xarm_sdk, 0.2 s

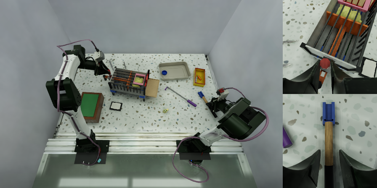R 279 -466 32, 79 29 -54, 34 -94 0, 36. L 430 222 191, 19 -88 -43, -98 -21 0, 17. Camera -113 11 860, 49 0 -87, 0 -100 0
right.set_servo_cartesian([279.1, -465.8, 31.7, -179.8, -57.3, 19.8])
right.set_gripper_position(352)
left.set_servo_cartesian([429.8, 222.4, 191.0, 180.0, -64.6, -77.7])
left.set_gripper_position(170)

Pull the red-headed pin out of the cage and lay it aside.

right.set_servo_cartesian([277.2, -447.3, 72.3, -182.8, -56.3, 27.8])
right.set_gripper_position(438)
left.set_servo_cartesian([398.8, 216.7, 237.9, 180.3, -56.9, -75.8])
left.set_gripper_position(0)
